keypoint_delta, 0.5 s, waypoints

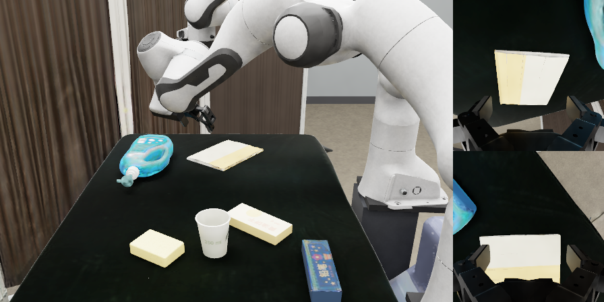R -80 358 1447, 0 100 0, 67 0 74, 85. L -84 420 1230, 30 81 49, -84 -1 54, 85. Camera 562, 0 38 93, 100 0 0

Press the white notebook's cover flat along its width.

R500500500500500500500500500 L501500497504500498496500501
